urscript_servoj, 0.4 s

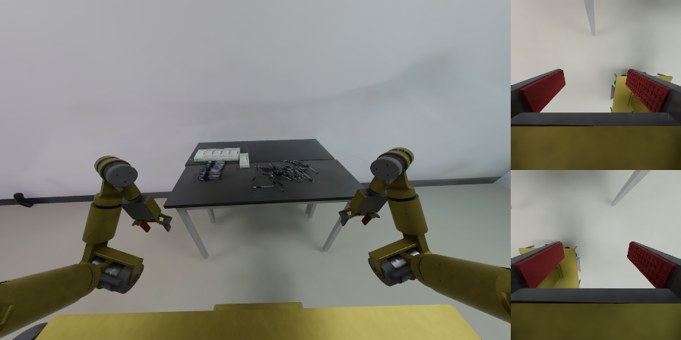R joints -58 84 -109 117 24 -143 -147, 414 -430 55, 1 -1 -100, 1 -100 1, 83. L joints -122 -83 109 -116 -25 143 -33, 412 432 50, 0 0 -100, 0 -100 0, 83. Torso joints 107. Base. Camera 58 -4 637, 80 0 -60, -2 -100 -2
servoj([-1.0064, 1.4631, -1.9041, 2.0353, 0.4236, -2.4959, -2.5692]) # right
rq_move(0) # right
servoj([-2.1322, -1.4547, 1.8963, -2.0180, -0.4419, 2.4882, -0.5773]) # left
rq_move(0) # left
set_torso([0.107])
set_base([0.000, 0.000, 0.0000])

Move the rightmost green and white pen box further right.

set_base([0.010, -0.003, -0.0209])
